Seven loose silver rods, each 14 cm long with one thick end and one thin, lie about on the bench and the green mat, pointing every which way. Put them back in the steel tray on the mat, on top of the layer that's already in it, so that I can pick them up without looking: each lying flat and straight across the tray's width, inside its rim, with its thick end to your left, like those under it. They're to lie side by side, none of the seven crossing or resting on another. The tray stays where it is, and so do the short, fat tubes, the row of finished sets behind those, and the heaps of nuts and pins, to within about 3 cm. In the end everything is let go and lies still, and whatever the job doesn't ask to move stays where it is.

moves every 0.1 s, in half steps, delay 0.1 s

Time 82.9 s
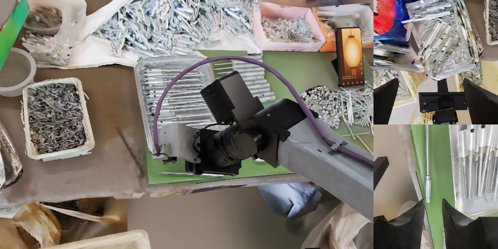C560 R539662314471595512497486599023 L407605314497589546600500507087

R516508498503508496500
R516508498503508496500
R516506498503508496500
R516506498503508496500
R514504498503506496500
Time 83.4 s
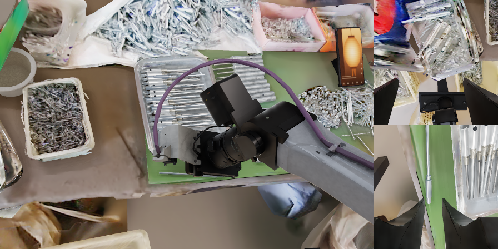C560 R540663313473595513499487599023 L407605314497589546600500507087

R508500501
R504498501
hold
hold
hold
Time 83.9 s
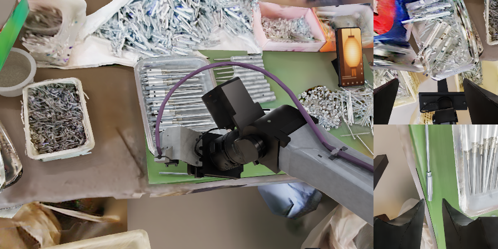C560 R541663313474595514500485599023 L407605314497589546600500507087

hold
R500518500493500495500
R502538500485502492500
R502550500480502487500
R500550502480502487500
R497534506485500492500
R494522511491500495500
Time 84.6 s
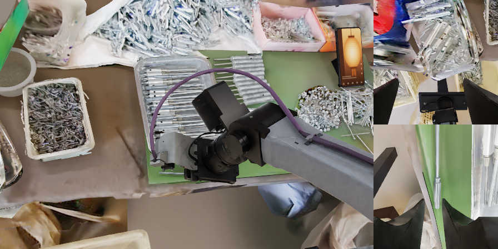C560 R543672311482598503500497600023 L407605314497589546600500507087

R490512517494500497500
R490510517
R492512511494500497500
R492508511
R492504513
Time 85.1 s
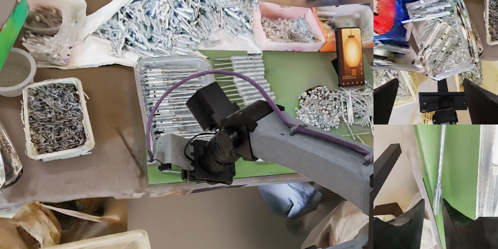C560 R543675311484599500500500600023 L407605314497589546600500507087

R492500513
R490500513
R492500513
R492500513
R492500513
R492500511
R495500507
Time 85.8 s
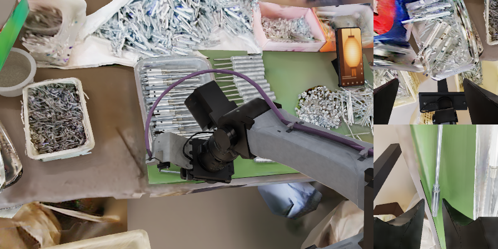C560 R542675313484599500500500600023 L407605314497589546600500507087

R497500504
hold
hold
hold
R498500500498498500477
R498500500498500500477
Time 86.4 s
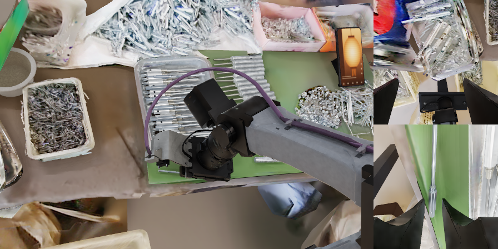C560 R542675313484599500501500600010 L407605314497589546600500507087

R498500498498500500490
R501500494498500500492
R501500494498498500492
R501500496498498500492
R499484496505500505492
R498470498511500510492
R498430498520500515492
R501400494528500520492
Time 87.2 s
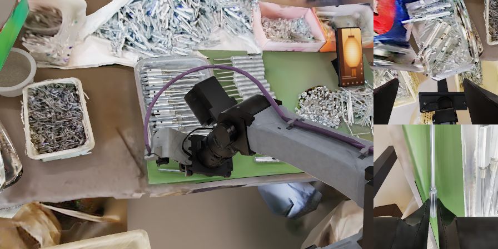C560 R541671315480598505501495600009 L407605314497589546600500507087

R501398496522518515492
R496410501513536508492
R486438516502574502492
R480456528498604500492
R478476527492626499492
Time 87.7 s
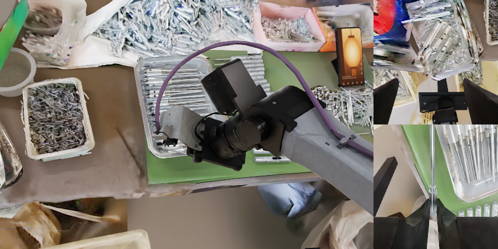C560 R539654316477596516526490596009 L407605314497589546600500507087

R481490524486640500492
R478490525490648503492
R474486529493650505492
R474488529495652505492
R472490531497652508492
